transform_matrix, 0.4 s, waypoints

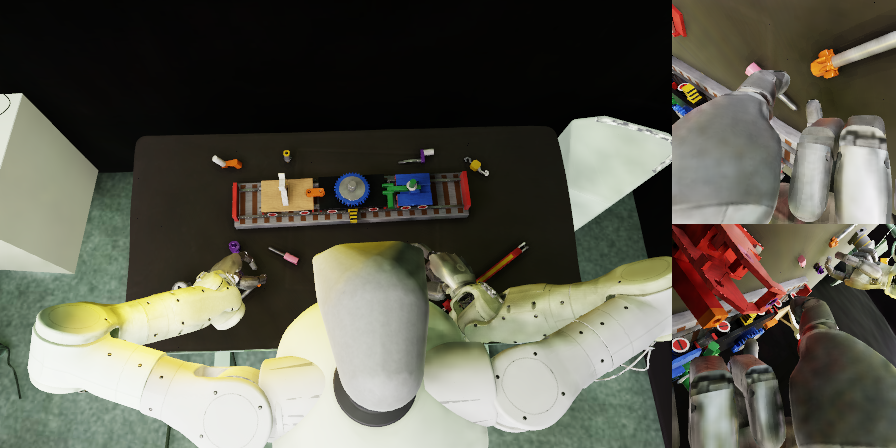R 280 -119 124, 24 72 -65, -95 32 1, 54, tips -37 -64 203, -34 -126 203, -15 -76 99, 4 -80 92, 22 -87 79. L 314 245 43, 1 -53 -85, 73 58 -36, 30, tips -35 85 195, -33 123 194, -12 79 97, 5 80 91, 24 86 80. Camera 3 52 1301, 32 -1 -95, -7 -100 -1
right matrix: -0.217 -0.947 0.237 0.280 -0.614 0.321 0.721 -0.119 -0.759 0.011 -0.651 0.124; gripper: 0.054; thumb: -0.037 -0.064 0.203; index: -0.034 -0.126 0.203; middle: -0.015 -0.076 0.099; ring: 0.004 -0.080 0.092; little: 0.022 -0.087 0.079
left matrix: -0.684 0.730 0.006 0.314 0.617 0.582 -0.530 0.245 -0.390 -0.359 -0.848 0.043; gripper: 0.030; thumb: -0.035 0.085 0.195; index: -0.033 0.123 0.194; middle: -0.012 0.079 0.097; ring: 0.005 0.080 0.091; little: 0.024 0.086 0.080

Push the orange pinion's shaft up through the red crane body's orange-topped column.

right matrix: -0.222 -0.925 0.307 0.271 -0.551 0.379 0.744 -0.124 -0.805 -0.004 -0.594 0.107; gripper: 0.056; thumb: -0.037 -0.065 0.203; index: -0.033 -0.125 0.202; middle: -0.015 -0.076 0.100
left matrix: -0.684 0.730 0.006 0.315 0.617 0.582 -0.529 0.246 -0.389 -0.358 -0.849 0.044; gripper: 0.032
